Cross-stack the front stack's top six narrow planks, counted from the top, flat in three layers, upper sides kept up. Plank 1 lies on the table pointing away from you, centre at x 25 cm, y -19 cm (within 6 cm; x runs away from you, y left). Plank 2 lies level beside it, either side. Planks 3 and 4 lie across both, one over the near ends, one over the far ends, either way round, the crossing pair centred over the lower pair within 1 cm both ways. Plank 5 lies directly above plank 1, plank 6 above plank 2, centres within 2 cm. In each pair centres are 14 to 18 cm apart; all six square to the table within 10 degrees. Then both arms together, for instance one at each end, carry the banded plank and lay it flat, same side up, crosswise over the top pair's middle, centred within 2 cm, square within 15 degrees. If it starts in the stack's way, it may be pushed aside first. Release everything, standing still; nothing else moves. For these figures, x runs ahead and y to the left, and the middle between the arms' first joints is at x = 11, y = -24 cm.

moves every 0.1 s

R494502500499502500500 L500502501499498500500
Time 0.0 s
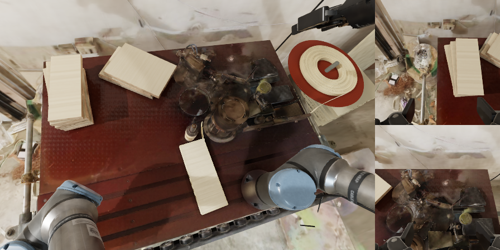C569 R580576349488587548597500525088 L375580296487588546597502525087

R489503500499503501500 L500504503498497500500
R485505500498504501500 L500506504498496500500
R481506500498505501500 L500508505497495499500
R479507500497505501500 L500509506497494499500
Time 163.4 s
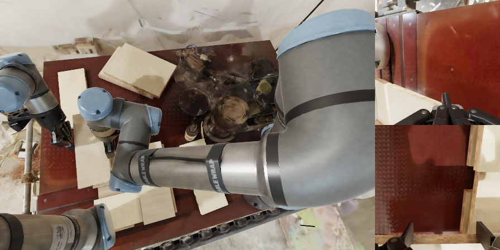C569 R441673293484599495527499404088 L410668284520581444477559578000

R506494478 L516499482
R506494477 L516499481
R506495476 L517500480
R507495476 L517500480
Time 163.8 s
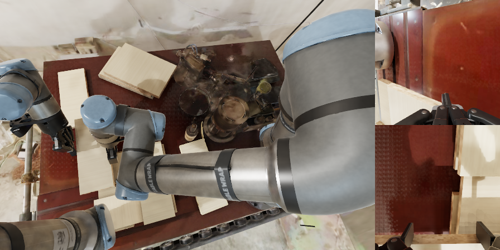C569 R443673288484599495527499404088 L412668279520581444478559578000

R506495478 L516500482
R506495478500500503500 L516500482
R506494478 L516500482
R506495477 L517500482501500499500
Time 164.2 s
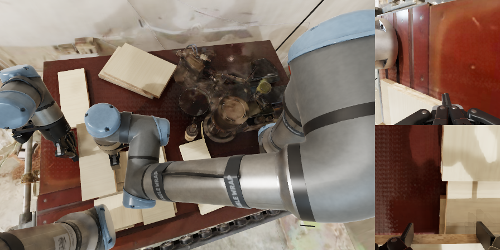C569 R446673283484599495527500404088 L415668275520581444478559578000

R507495476 L517500481
R507495476500501502500 L517500480
R506494478 L516500483
R506494478 L516500483
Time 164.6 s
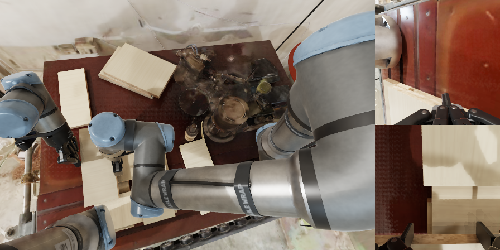C569 R449673278484599496526500403088 L418668270519581444478559578000

R506495478 L516500482501501499500
R506495477 L516500481
R506495477 L517500481
R507495476 L517500480
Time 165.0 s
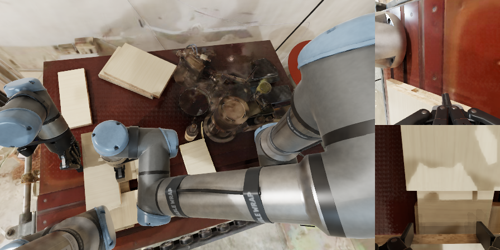C569 R452673273484599496525500403088 L420669265519581444479559578000

R505495479 L516500482
R506495478 L516500482
R506495478 L517501482
R507496477499501502500 L517501482
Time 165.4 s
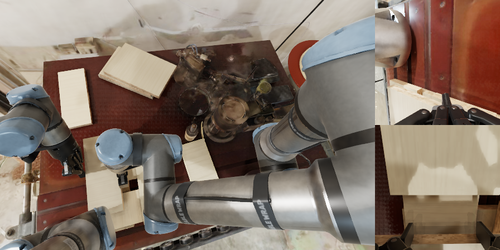C569 R454673269484599496525500403088 L423669261518581444479559578000

R507496476 L517501481
R507495476 L517501480
R506495478 L516500483
R506495479 L516500482500500499500
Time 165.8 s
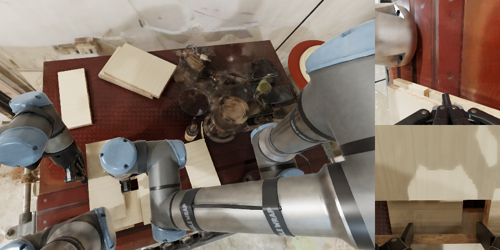C569 R457674264484599496524500403088 L426669256518581444480559578000

R506495478 L516500482
R506495477 L516501481
R507496477 L517501481
R506496478 L516501482
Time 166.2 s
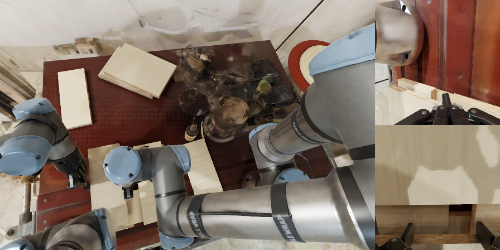C569 R460674259484599496524500403088 L428669251518581444480559578000

R504499481 L515504485
R503502483500501503500 L513507487
R500504488 L511509492
R498505491 L509511495
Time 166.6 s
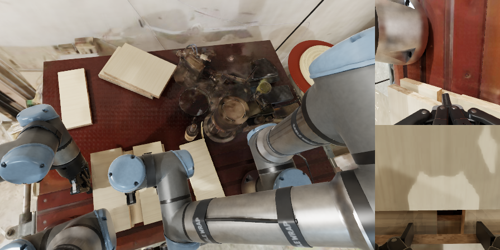C569 R462675256484599496524500403088 L430670248518581444480559578000

R497504494 L507509498
R496503496 L506508499
R497502497 L505505500
R498501498 L504503500
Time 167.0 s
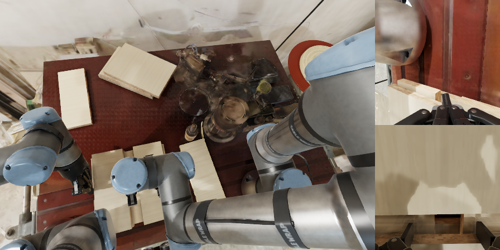C569 R462677255483598496523500403088 L431673247518581444480559578000

R499500499 L502501500
R501500500 L501500500
R502499500 L499499500
R504498500 L497499499
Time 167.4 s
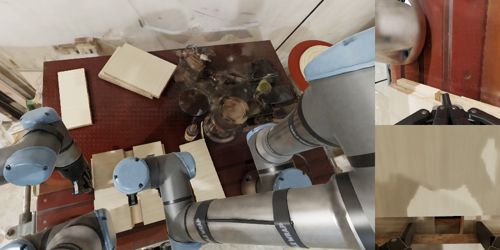C569 R462677255482598496523500403088 L431673247519581444480559578000

R504494500 L497495499
R505490501 L496491499
R504485501 L496486499
R504481501 L497481500
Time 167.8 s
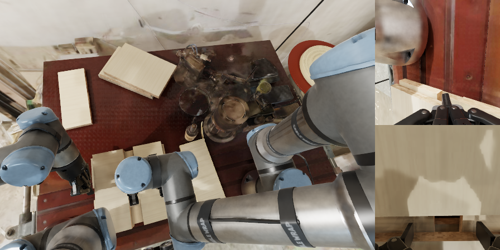C569 R463676255481598496523500403088 L430671247519581444480559578000

R503478500 L497477500
R501476500 L498477500
R501481500 L498482500
R500486500 L499487501
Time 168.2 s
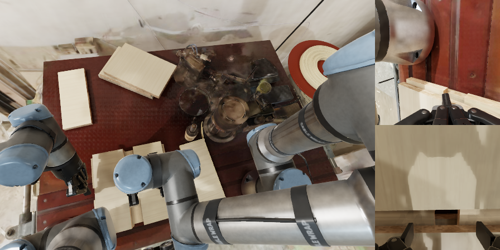C569 R464671255482598496523500403088 L430667247519581444480559578000

R500491500 L499492501
R500495500 L499495501
R500497500 L499497501
R500497500 L499498501
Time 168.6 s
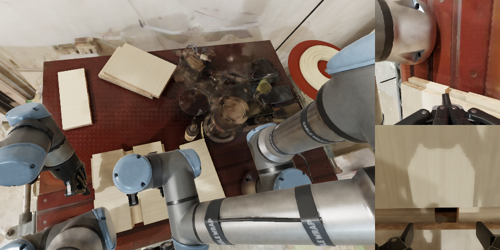C569 R464670255482598496523500403088 L430665247519581444480559578000

R500498500
hold
hold
hold
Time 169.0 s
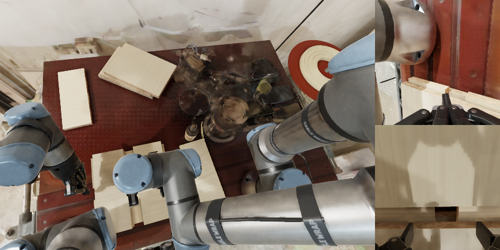C569 R464669255481598496523500403088 L430665247519581444480559578000

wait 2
R506500501500499499500 L506500500501501500500
R512498502 L512499501502501500500
R517497503499499498500 L517499502504500501500
R522497504 L521498503504500501500
R524497504498499498500 L523498503505500501500
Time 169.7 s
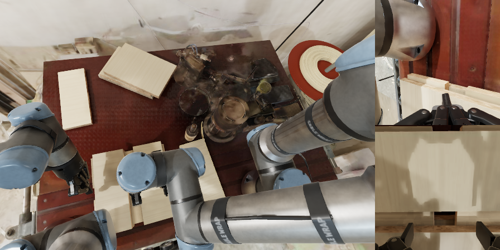C569 R466668256482598495524500403088 L432665248519582446480557580000

R525497505 L524498502505499501500
R525497505 L524498502505499501500
R521497504498500498500 L520498502504499501500
R521497505 L520498502504499501500
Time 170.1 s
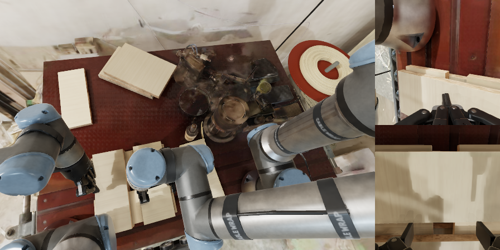C569 R472667257483598494525498403088 L438664249518585450479553582000

R522498505 L521498502504500501500
R523498505498499498500 L522498502504500501500
R524498505 L523498502504500501500
R525497505 L524498503505499501500
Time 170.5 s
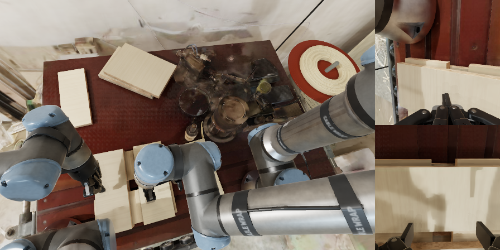C569 R477667258484598492525496403088 L442663249517586452478550584000

R525497505498499498500 L524498503505499501500
R526497505 L525498503505499501500
R521498505 L521499503504499500500
R522498505499500498460 L521499503504500500540
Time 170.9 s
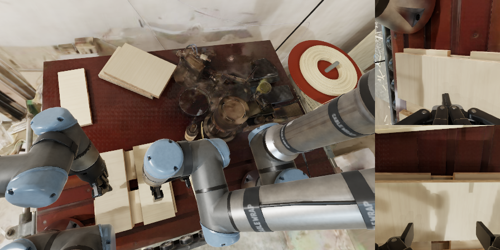C569 R483666259486599491526495404088 L448663250517588456477547585000

R522499505499500498460 L521499503504500500540
R523499505498500498460 L522499503505500501540
R524499505 L523499503505499501540
R525498505498499498460 L524499503505499501540
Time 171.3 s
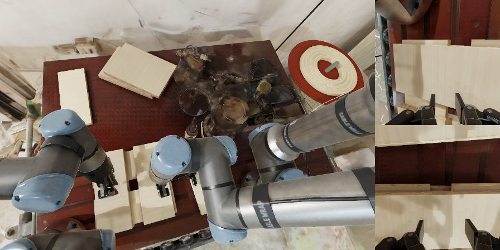C569 R488665260487599490526493404054 L453663251517590460477543587036

R525498505498499498460 L524499503505499501540
R526498505498499498460 L524499503505499501540
R522499504499499498460 L521499503504499501540
R522499505499499498460 L521499502504499501532
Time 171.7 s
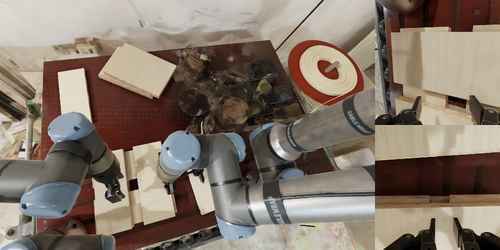C569 R494664261489599488527491404021 L459663252516592464475539589075

R522499505499500498471 L521500502504500501516
R523499505499500498487 L522500502504500501507
R524500505498500498493 L524500503505500501506
R525500505 L524500503505499501500
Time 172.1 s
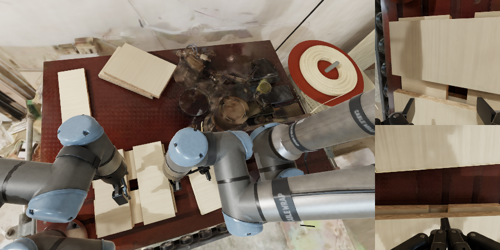C569 R499664262490599487527490404001 L464662252515593467475536590086

R526500505 L525500503505499501500
R526500505498499498500 L525501503505499501500
R522500504 L521501502504499501500
R522500505 L521501502504499501500
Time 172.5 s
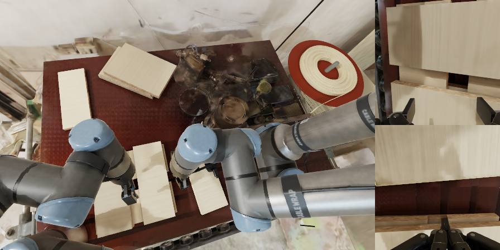C569 R505664263491599486528489405001 L469663253515595471474532591086

R522500505 L521501502504500501500
R523500505499499498500 L523502503504500501500
R524500505 L524502503504500501500
R525501505498499498500 L525502503505499501500
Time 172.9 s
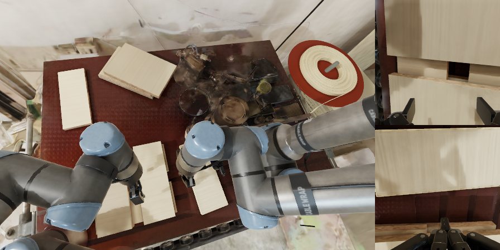C569 R510664264492599485528487405001 L474663254514596474473528592086

R525501505 L525502503505499501500
R526501505498499498500 L525502503505499501500
R522501504 L521502502504499501500
R522501504 L521502502504500501500
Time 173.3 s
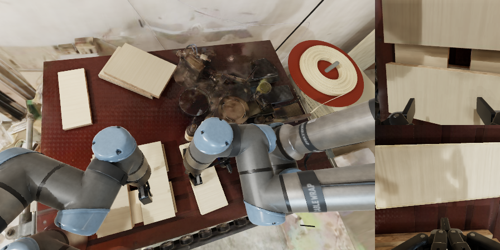C569 R515664265494598483529486405001 L480663255513597479472524593086

R522501504498499498500 L521503502504500501500
R523501505 L522503502504500501500
R524502505 L523504503505499501500
R525502505498499498500 L524504503505499502500
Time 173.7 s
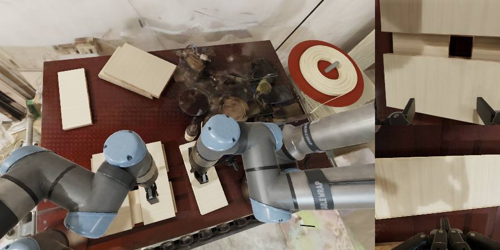C569 R521664266495598482530484406001 L485664256512598482471521594086

R526502505 L524504503505499502500
R526502505498499498500 L525504503505499502500
R522502504 L521503502504500501500
R522502504 L521503502504500501500
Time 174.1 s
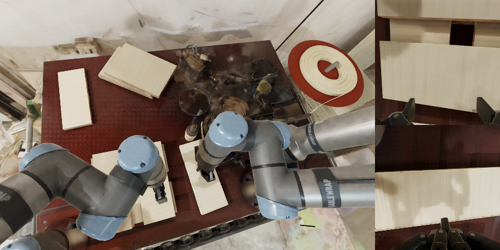C569 R526664267496598481530483406001 L491665256511598486470517594086

R522502504499500498500 L521504502504500501500
R523502505499500498500 L522504503504499501500
R524502505498500497500 L523505503504499501500
R525503505498499497500 L524505503505499501500
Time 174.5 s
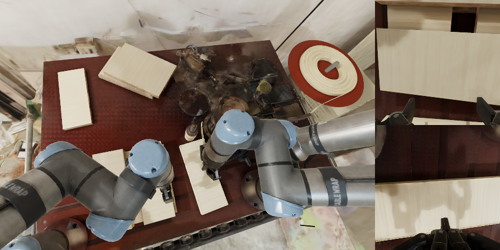C569 R531664269498598480530481407001 L496666257510599490470513594086

R525503505498499498500 L524505503505499501500
R524503505 L524505503505499502500
R521502504499499498500 L521505502504500501500
R520502504 L520505502504500501500
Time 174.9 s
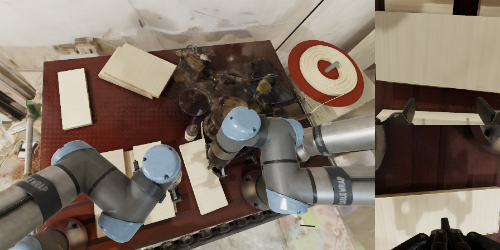C569 R536664270499598478531480407001 L501666258509599493469509595086

R519502503 L518505502503500501500
R518503503499500498500 L517504502503500501500
R517503503 L515504502503500501500
R515503503 L514504501
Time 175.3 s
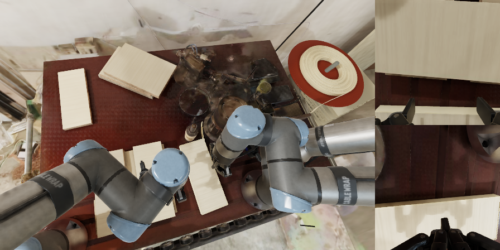C569 R541665270501598478531479407001 L505668259509600496469506595086

R514502502499500499500 L513504501502500501500
R512502502 L512504501502499501500
R511502502 L511503501
R510502502499499499500 L510503501502499501500
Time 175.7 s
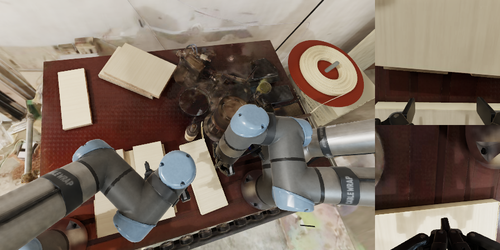C569 R544665271501597477531478407001 L508668259508600498468504595086

R510502502 L509503500
R509502501 L508502500
R508501501 L507502500
R507501501 L506502500501500500500
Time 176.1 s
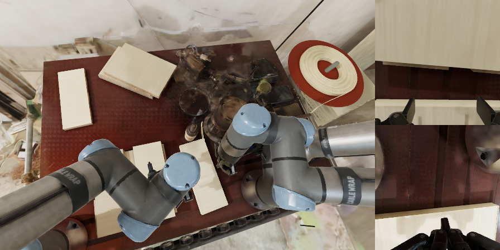C569 R546665271502597477532477408001 L510669260507600499468503595086

R507501501 L506502500
R506501501 L505502500501500500500
R506501501 L505502500
R506502501 L505502500501500501500
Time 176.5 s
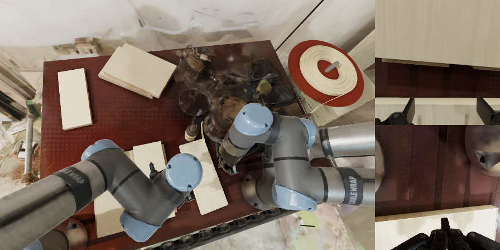C569 R547665272502597477532477408001 L511669260507600500468502595086

R505502501499500499500 L505502500
R505502501 L505502500
R505501501 L505502500
R505501501 L504502500501500500500
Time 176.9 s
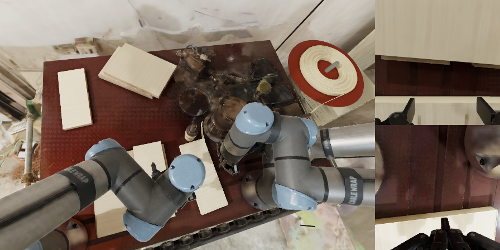C569 R548666272502597476532477408001 L512669260507600501468501595086

R505501501 L504502500
R505501501 L504502500
R505501501 L504502499
R504501500 L504501499
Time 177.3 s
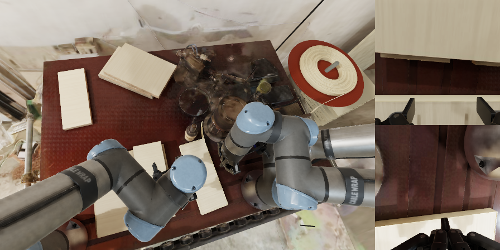C569 R549666272502597476532476408001 L513670260507600502468501595086

R503501500 L503501499
R503501500 L502501499
R502501500
R502501500
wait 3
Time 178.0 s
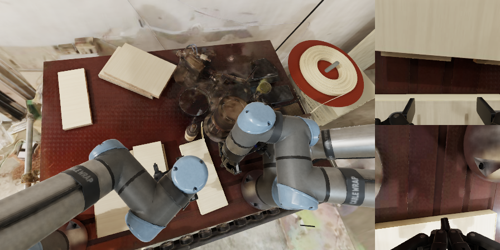C569 R550666272503597476531476408001 L514670260507600502468501595086

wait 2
R499506500 L500505501
R498512499 L501511501
R497518499 L501517501501500500500
R497516499 L500517500
R498518499 L500519499
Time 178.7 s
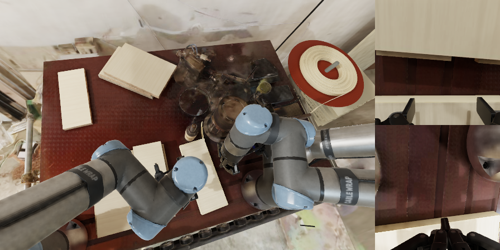C569 R549669272502597476531476408001 L514673260507600502468500595086

R499519499 L500521499
R499522500 L499523499
R499518500 L499519499
R499519500 L499520499
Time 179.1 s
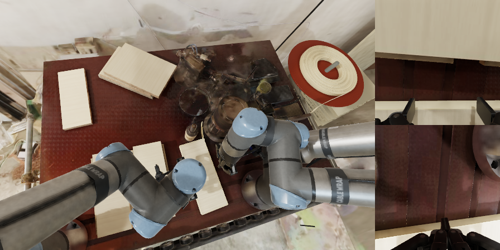C569 R549674272503597476531476408001 L514678260507600503468500595086

R499520500 L499521499
R499522499 L500522500
R499519499 L500519500
R499517499 L500517500
